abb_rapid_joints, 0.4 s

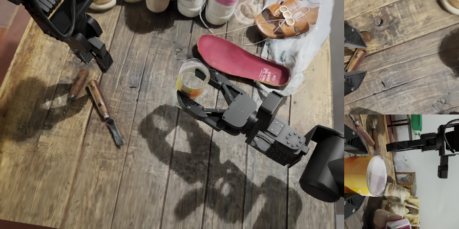R joints 99 -120 -55 -111 -62 -31 -4, 445 -24 114, 48 86 -16, 87 -48 0, 65. L joints -95 44 -94 -79 152 74 55, 460 194 94, 3 -14 -99, -35 -93 12, 43. Camera 153 28 710, 33 -4 -94, 15 -98 9
T_ROB_R: MoveAbsJ [99.0,-120.3,-54.7,-111.4,-61.7,-31.0,-4.0], vmax, fine, tool0;
T_ROB_R: g_MoveTo 65.2;
T_ROB_L: MoveAbsJ [-95.1,44.4,-94.3,-79.4,152.5,74.1,55.3], vmax, fine, tool0;
T_ROB_L: g_MoveTo 43.1;

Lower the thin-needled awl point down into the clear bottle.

T_ROB_R: g_MoveTo 60.2;
T_ROB_L: MoveAbsJ [-94.9,44.4,-102.2,-76.5,158.1,65.2,63.2], vmax, fine, tool0;
T_ROB_L: g_MoveTo 44.2;
